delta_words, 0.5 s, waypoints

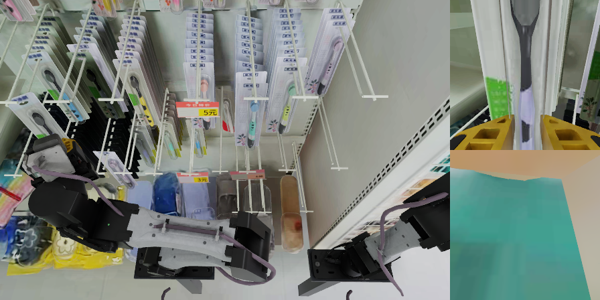R 594 582 412, 2 56 83, 100 2 -4, 94. L -347 549 324, -42 0 91, 91 2 42, 17. Camera 1371, -2 87 49, 100 2 0

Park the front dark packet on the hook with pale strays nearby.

R right 0 tipaway 0 L left 6 down 3 near 2 ccw 2 close 17
